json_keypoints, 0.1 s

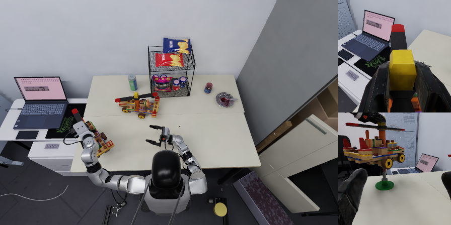R 308 100 182, 16 96 22, 99 -16 0, 82. L 298 454 304, 79 56 -26, 58 -81 0, 25. Camera -157 8 1169, 53 -2 -85, -1 -100 2
{"right": {"points": [289.3, -14.9, 155.5, 258.1, 108.7, 182.6, 358.7, 92.2, 182.3]}, "left": {"points": [203.2, 386.8, 335.6, 310.6, 435.8, 304.3, 284.5, 472.3, 304.3]}}

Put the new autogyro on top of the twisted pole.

{"right": {"points": [289.4, -15.1, 155.5, 257.9, 108.7, 182.6, 359.1, 91.9, 182.3]}, "left": {"points": [202.9, 385.8, 337.8, 302.5, 446.1, 307.3, 290.8, 462.3, 307.5]}}
